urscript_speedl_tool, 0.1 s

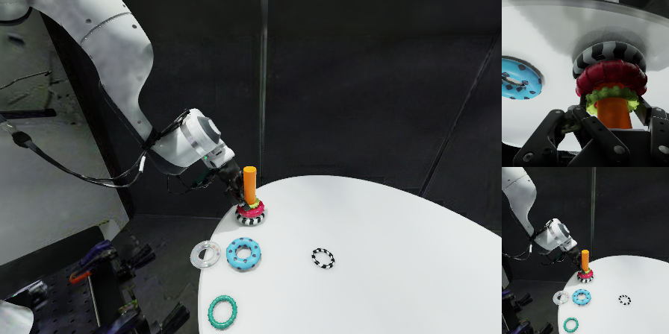R -7 410 505, 54 82 -18, 29 2 96, 65. Camera 473, -1 48 88, 100 1 0

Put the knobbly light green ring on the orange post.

speedl(in_tool([0.005, -0.002, 0.001, 0.00, 0.00, 0.00]), a=5)
rq_move(105)
